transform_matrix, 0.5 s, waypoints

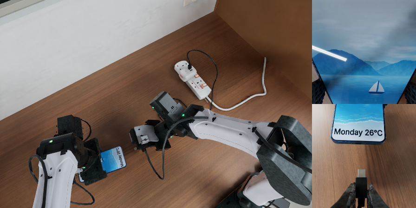R 327 -54 89, 17 70 -69, 97 -23 1, 11. L 358 93 74, -7 -19 -98, 97 -23 -2, 77. Camera 159 9 764, 36 -25 -90, -56 -83 1
right matrix: 0.148 0.974 0.172 0.327 0.675 -0.227 0.702 -0.054 0.723 0.012 -0.691 0.089; gripper: 0.011
left matrix: 0.225 0.972 -0.067 0.358 0.954 -0.234 -0.190 0.093 -0.200 -0.021 -0.979 0.074; gripper: 0.077

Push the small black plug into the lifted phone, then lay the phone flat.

right matrix: 0.173 0.972 0.160 0.327 0.691 -0.236 0.683 -0.052 0.702 -0.007 -0.713 0.076; gripper: 0.000
left matrix: 0.219 0.974 -0.060 0.360 0.954 -0.226 -0.199 0.088 -0.208 -0.013 -0.978 0.075; gripper: 0.060
